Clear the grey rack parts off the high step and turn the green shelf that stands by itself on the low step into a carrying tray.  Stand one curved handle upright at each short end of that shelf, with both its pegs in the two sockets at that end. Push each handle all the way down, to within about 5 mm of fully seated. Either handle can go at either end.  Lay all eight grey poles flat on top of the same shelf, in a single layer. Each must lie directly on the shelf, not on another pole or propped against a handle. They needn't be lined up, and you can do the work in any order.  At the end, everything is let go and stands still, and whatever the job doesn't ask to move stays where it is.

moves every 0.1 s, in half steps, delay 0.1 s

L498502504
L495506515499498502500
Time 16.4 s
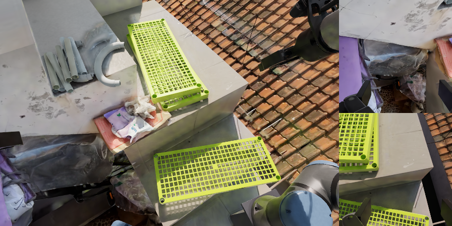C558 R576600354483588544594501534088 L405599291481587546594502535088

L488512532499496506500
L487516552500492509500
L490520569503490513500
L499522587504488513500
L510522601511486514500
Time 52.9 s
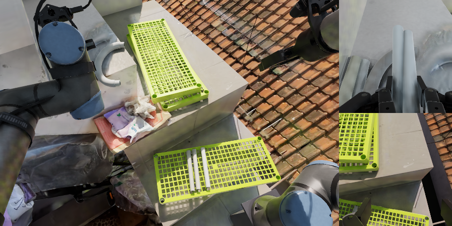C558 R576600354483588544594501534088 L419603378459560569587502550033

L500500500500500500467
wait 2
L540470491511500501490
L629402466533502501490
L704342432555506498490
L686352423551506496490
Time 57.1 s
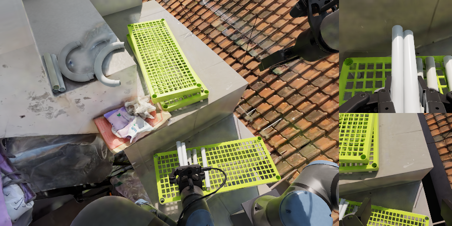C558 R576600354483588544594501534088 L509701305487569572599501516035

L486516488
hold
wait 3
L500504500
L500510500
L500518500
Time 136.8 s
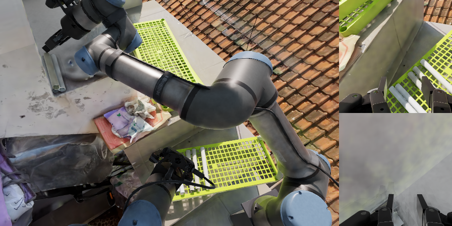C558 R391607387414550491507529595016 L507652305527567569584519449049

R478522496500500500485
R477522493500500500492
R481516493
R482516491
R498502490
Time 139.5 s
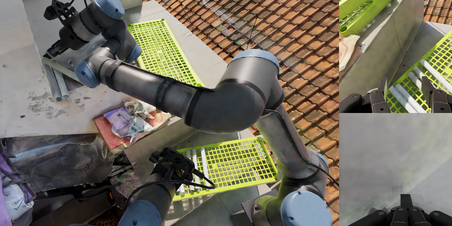C558 R392611379414550491507529595000 L507652305527567569584519449049

R502490519
R506486519
R504486518
R509486513
R513482513
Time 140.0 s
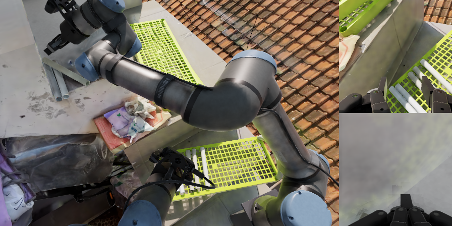C558 R392608383414550491507529595001 L507652305527567569584519449049

R519476516
R514474512
R509482504
R504490500
R503492499
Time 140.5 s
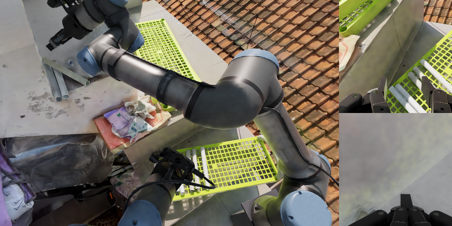C558 R395606385414550491507529595001 L507652305527567569584519449049

R502494501
R500494500
R500496500
hold
hold
hold
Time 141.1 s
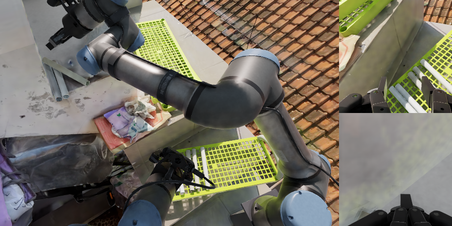C558 R395605385414550491507529595001 L507652305527567569584519449049

hold
R508494502
R527482509499506497500
R558466518499512493500
R591450528497520487500
R623436530496526485500
R656428529496530482500
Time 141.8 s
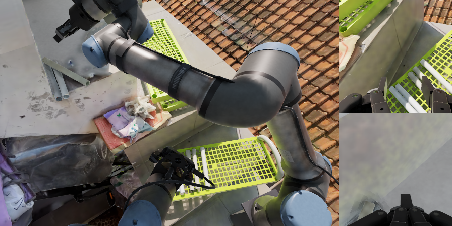C558 R410596390417555499519530594001 L507652305527567569584519449049

R688428522495534479500
R717432513494538477500
R744440499494542477500
R763452484495542475500
R778470467495544475500
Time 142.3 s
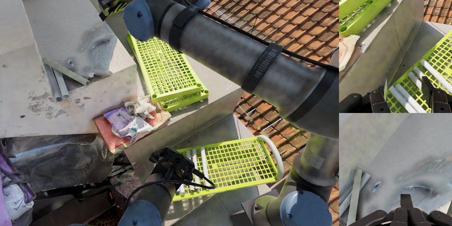C558 R460581391431569520550527582001 L507652305527567569584519449049

R786488451496544473500
R789508437495544475500
R782524424496542473500
R768542415496540476500
R750552411496538476500
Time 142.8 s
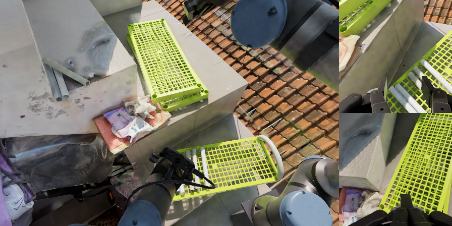C558 R524583376456582537579516559001 L507652305527567569584519449049

R728562411497534479500
R699564416497532479500
R668564423500526482500
R634556437498522486500
R597546453498516490500
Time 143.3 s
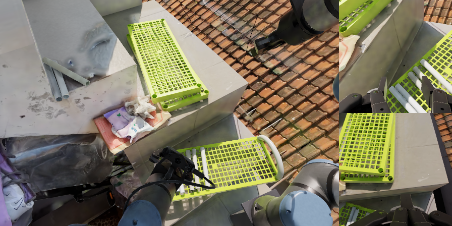C558 R569596358478587544592504538001 L507652305527567569584519449049

R558530473499510493500
R524514487
R506506496
hold
hold
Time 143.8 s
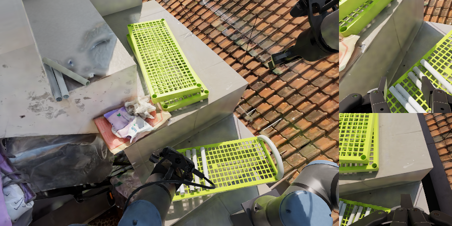C558 R576599354483588545594501534001 L507652305527567569584519449049

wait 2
L495496506498496499500
L475486528496484498500
L449470557496468496500
L419454587494452495500
L395440602494438495500
L373424611496426494500
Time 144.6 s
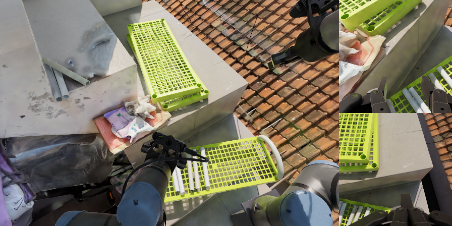C558 R576600354483588545594501534001 L495645319510569571595515473049

L358410610499420493500
L348398603504416493500
L345390590508416493500
L348388576513418496500
L355388562515424496500
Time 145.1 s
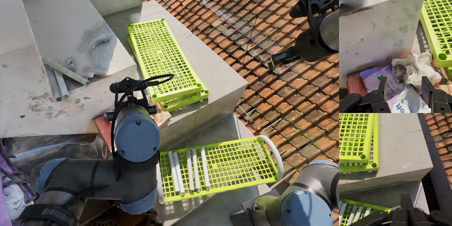C558 R576600354483588545594501534001 L461622341467567566593509537049

L372396546516432499500
L394408532516442499500
L420430521513456500500
L450456511509474500500
L478482504504490500500
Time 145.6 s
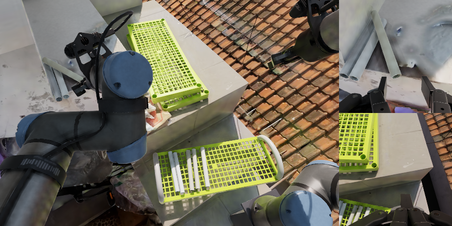C558 R576600354483588545594501534001 L439603348442561554569502572049

L493496501
hold
hold
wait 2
L485502508500490500500
L455506522502468501500
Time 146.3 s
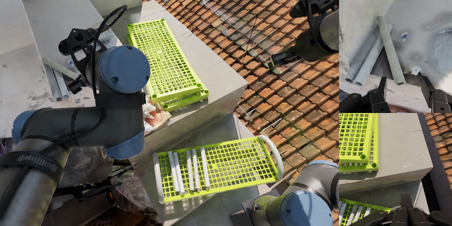C558 R576600354483588545594501534001 L437602348441560554568502573049

L430508537504450500500
L436506535504454502500
L466502519502476501500
L491500504502494501500
hold
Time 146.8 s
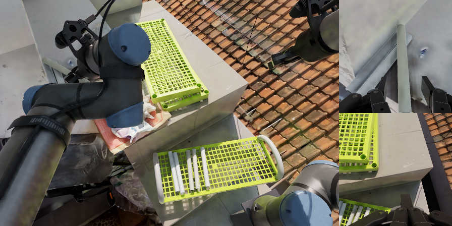C558 R576600354483588545594501534001 L427603354429559538547500588049

hold
hold
hold
R500500500500500500540 L491506504500500500491
R500500500500500500540 L483512512500500500491
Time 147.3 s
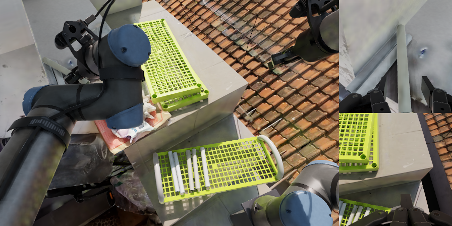C558 R576600354483588545594501534001 L427603354429559539548500588048

R500500500500500500540 L477518515500500500492
R500500500500500500540 L477520515
R500500500500500500534 L484516510
R500500500500500500521 L490512506
R500500500500500500508 L493512505
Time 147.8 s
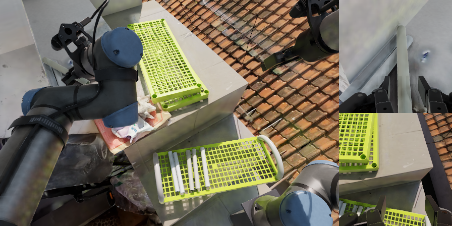C558 R576600354483588545594501534061 L423606356429559539548500588040

L487518507
L487520509
L487518507
L490514506
L491512504
